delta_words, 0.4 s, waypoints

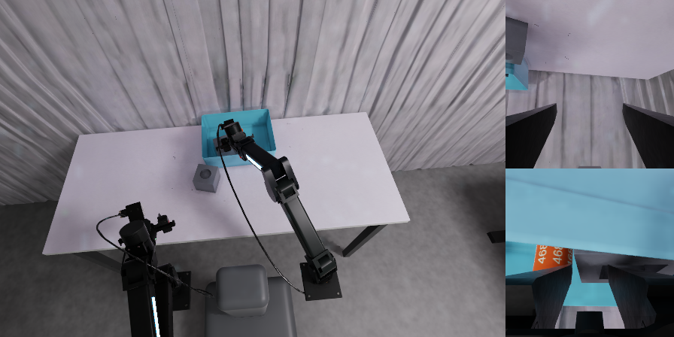R -116 986 747, -27 70 66, -93 0 -37, 35. L -362 848 320, -26 58 77, -94 1 -33, 64. Camera 1072, -2 86 52, 100 2 0

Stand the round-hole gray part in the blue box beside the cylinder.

R left 6 up 52 near 10 tipnear 1 ccw 6 open 1 L right 0 tipaway 0 open 1
